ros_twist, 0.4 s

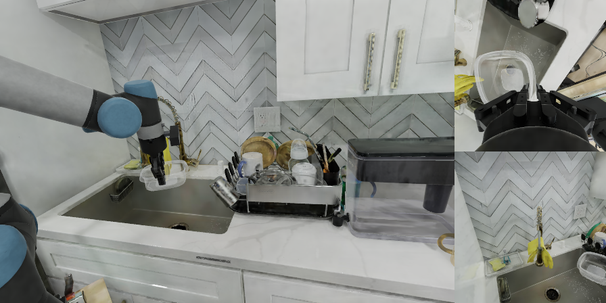R 370 191 173, 8 17 -98, -42 -89 -19, 16. Camera 176 -480 464, 54 78 -32, 81 -59 -9

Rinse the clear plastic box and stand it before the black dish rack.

twist: {linear: {x: -0.151, y: 0.225, z: -0.096}, angular: {x: 0.02, y: -0.01, z: 0.04}}
gripper: {position: 0.000}
